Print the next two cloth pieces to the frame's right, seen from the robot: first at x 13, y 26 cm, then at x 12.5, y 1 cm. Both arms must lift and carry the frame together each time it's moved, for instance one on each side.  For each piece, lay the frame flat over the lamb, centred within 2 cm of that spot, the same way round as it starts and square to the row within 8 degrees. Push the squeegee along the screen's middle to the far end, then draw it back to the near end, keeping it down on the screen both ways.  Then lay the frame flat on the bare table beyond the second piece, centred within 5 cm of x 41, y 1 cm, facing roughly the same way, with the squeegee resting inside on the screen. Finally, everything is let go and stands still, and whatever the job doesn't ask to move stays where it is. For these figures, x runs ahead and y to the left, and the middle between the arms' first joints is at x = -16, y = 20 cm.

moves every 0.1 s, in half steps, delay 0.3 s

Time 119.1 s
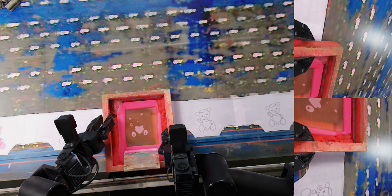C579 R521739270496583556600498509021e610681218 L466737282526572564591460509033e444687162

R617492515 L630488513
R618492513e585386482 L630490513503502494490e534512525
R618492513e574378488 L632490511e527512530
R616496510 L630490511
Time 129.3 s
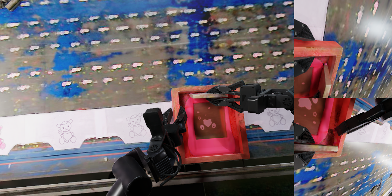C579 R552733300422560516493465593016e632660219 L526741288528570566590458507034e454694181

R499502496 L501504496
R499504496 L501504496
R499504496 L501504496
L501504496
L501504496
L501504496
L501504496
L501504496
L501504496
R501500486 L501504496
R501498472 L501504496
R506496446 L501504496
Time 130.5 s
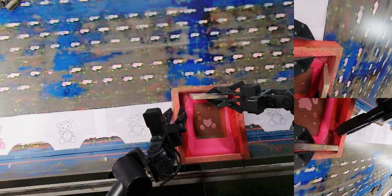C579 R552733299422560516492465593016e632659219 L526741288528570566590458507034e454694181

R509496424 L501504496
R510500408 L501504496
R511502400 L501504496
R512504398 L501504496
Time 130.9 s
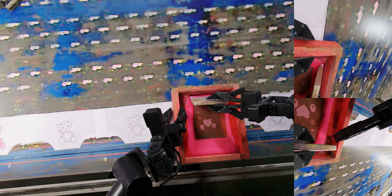C579 R552733292422560517493464593016e635655216 L526741288528570566590458507034e454694181

R512506396494498499500e524426494 L501504496
R510506394494496497500e518422512 L498504498
R511506392494496497500 L498504498
R510506398494496497500 L501504496
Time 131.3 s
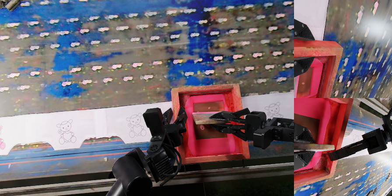C579 R553731276421559518494463593017e642640213 L526741288528570566590458507034e454694181

R510508404494496497500 L501504496
R509508424494496497500 L498504498
R506506446494496499500 L498504498
R504506468 L498504498
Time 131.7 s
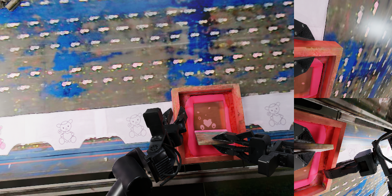C579 R555731259422559519495463593017e644625220 L526741288528570566590458507034e454694181

R503506482496498497507 L498504498
R504506489 L498504498
R504506489 L498504498
R504506491 L498504498
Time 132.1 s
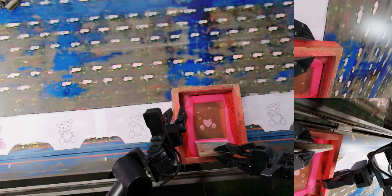C579 R556731251421559517494465593018e643621224 L526741288528570566590458507034e454694181

R504506491 L498504498
R504506491 L498504498
R504506491 L498504498
R504506491 L498504498
R502500498502498498514 L498504498
R501494506506498499512 L498504498
R498484502512500500523 L498504498
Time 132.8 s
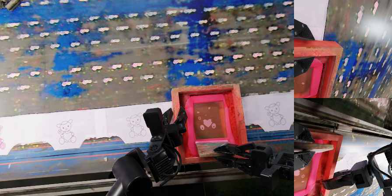C579 R556731251421560517493465593018e643620224 L526741288528570566590458507034e454694181

R496480489516500501518 L498504498
R499480465508498502516 L498504498
R501478455500500502508 L498504498
R508470479495512503505 L498504498
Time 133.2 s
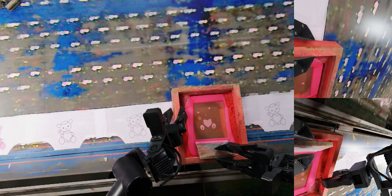C579 R556730250422559520493459591035e643618226 L526741288528570566590458507034e454694181

R516464503493526505500 L498504498
R525466517490544508500 L498504498
R531470520488556512500 L498504498
R535482521486560511500 L498504498
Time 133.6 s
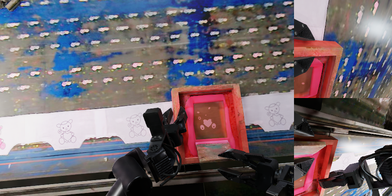C579 R557725245422557525499459591046e641612230 L526741288528570566590458507034e454694181

R537492521483560513500 L498504498
R535502521485562513500 L498504498
R535508521485562513500 L498504498
R531508520485562515500 L498504498
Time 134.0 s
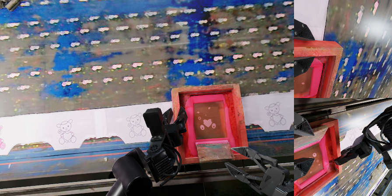C579 R564720250433555550539469587046e641610230 L526741288528570566590458507034e454694181

R532510523485562513500 L498504498
R532510523485562513500 L498504498
R532510523485562513500 L498504498
R531518528485562515500 L498504498
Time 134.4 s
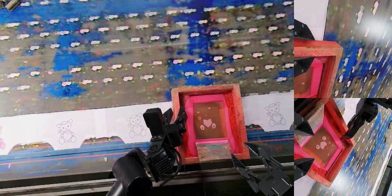C579 R572721255456557570576483562046e644617223 L526741288528570566590458507034e454694181

R530524534487562516500 L498504498
R515550560494542509500 L498504498
R499576579499520506500 L498504498
R499564581504508503500 L498504498
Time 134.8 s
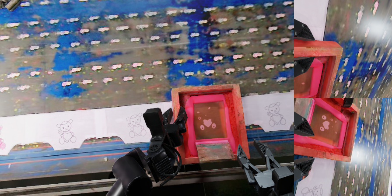C579 R581726259485563576597496523046e645625215 L526741288528570566590458507034e454694181

R498542573506504501500 L498504498
R500526553 L498504498
R501514537 L498504498
R500504520502502500460 L498504498
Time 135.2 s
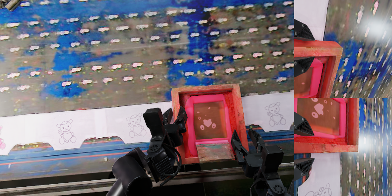C579 R581740271493565575600500509046e643639206 L526741288528570566590458507034e454694181

R502498513502502500460 L498504498
R502496509500500500463 L498504498
R498496508500500500480 L501504496
R499496506502500500480 L500504498
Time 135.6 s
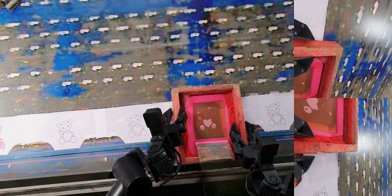C579 R581743276494565576600500509029e641643204 L526741288528570566590458507034e454694181

R499496506502500500479 L498502498
R499496506 L498502498
R499496506 L500502498
R499496506 L500502498
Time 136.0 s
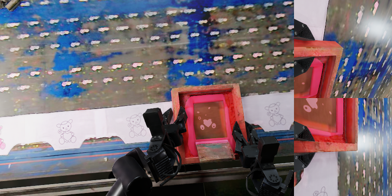C579 R581743276494565576600500509021e642643205 L526741288528570566590458507034e454694181

R499496506 L500502498
R499498506 L500502498
R499498506 L500502498
R499496506 L500502498
R499498504 L501504496
R495486505 L503490496500500500490
R493476505 L507478497
R491460525 L506460520
R490446549 L503444545e487506557
R486452591 L498448585e487506589
R484468615 L497464609507500497490
R484476623506500503490 L495472619
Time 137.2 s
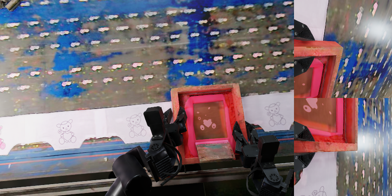C579 R580740277494566575600499509021e642641207 L526739289526572564591460508033e454694183

R484478625506500503490 L495476619e502490604
R482480625506502503490 L495478619e496482607
R482478627507502503490e466570516 L494476623
R484478625507502503490e461570523 L495474621
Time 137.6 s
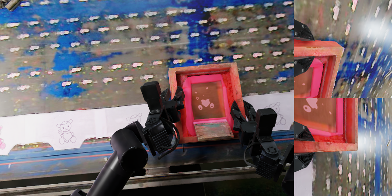C579 R578737296494567574600499509021e641644211 L524736308526572564591459509032e454694201

R484480623506502503490 L495474619
R483480619506502503490 L494476613e503456598
R484478615506502503490 L495474611e502450596
R486484605506502503490 L497480601
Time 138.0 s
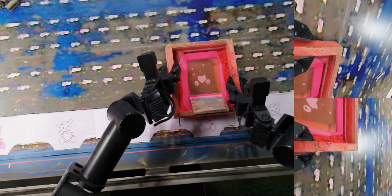C579 R576737318494566575600498509021e634657215 L521736330526572564591459508032e455689220

R489486598 L499482591
R492496572 L501492567
R493502556e465526524 L505500550e507462546
R496512532e474522509 L507510528e500472533
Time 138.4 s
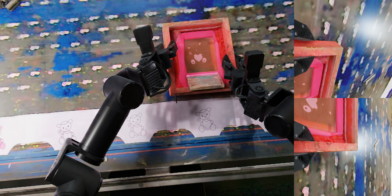C579 R573738338494566575600499509021e626666224 L519736349527571565591459508032e456681236

R497514518 L507510516
R500510512 L509506508
R500506510 L507504505
R504500511 L507498505
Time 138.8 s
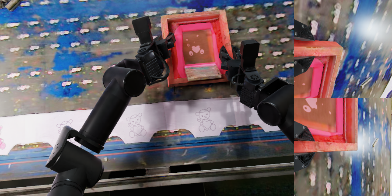C579 R572741346494565576600499509021e620670229 L518740357526571565591459509032e458675244

R505500507 L507500503e492490511
R505500505 L506502501e488490512
R503502505 L502502498
L502502498
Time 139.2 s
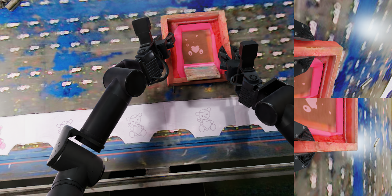C579 R572743347493565576600500509021e618671229 L518741358526571566591458508033e458675244

L503502496
R502498502 L503502496
R502498502 L503502496
R504498503 L503502496
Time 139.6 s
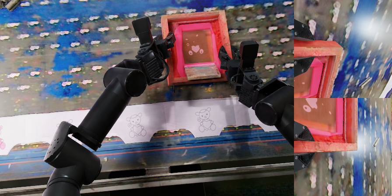C579 R573744347493564576600500509021e618672229 L518741358527570566590458508033e457673246

R504498503 L503502496
R502498502 L503502496
R502498502 L503502496
R504498503 L503502496
R504498503 L503502496
R502498502500500500535 L503502496500500500524
R502498502500500500535 L503502496498500500524
R502498502500500500530 L502500498500500500519
R502500500500500500514 L503492505502500500507
R504500499500500500505 L503490507
R504500499 L503492505
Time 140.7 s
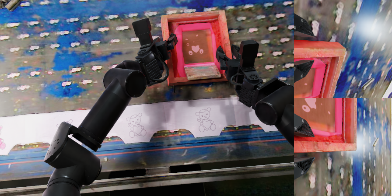C579 R572744347493564576600500509046e618672229 L518743357527571565590458508051e457674246

L503492505
L503490505
R503486482 L499478494
R505472466 L494466480
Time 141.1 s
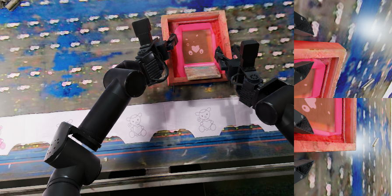C579 R573743348493564576600500509054e619671228 L518743357527571565590458509055e456674245

R507452444 L485442462
R508436428 L476424446
R507420432 L477404451
R507412442 L479400459e443502481
R505424462e533460476 L488412475e459494492
